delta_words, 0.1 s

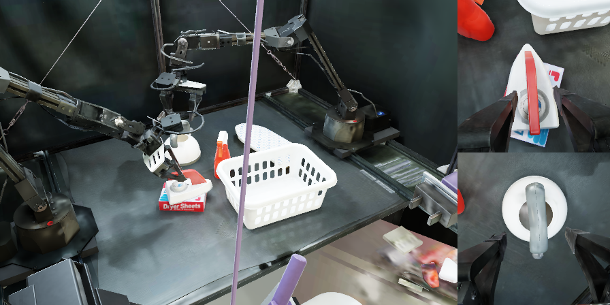R -149 556 1037, -9 97 -23, -93 0 37, 61. L -126 599 797, 64 75 17, 29 -3 -96, 37. Camera 699, 0 55 83, 100 0 0

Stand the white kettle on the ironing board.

R right 0 L right 4 up 26 away 4 tipaway 1 cw 1 tipright 1 open 1
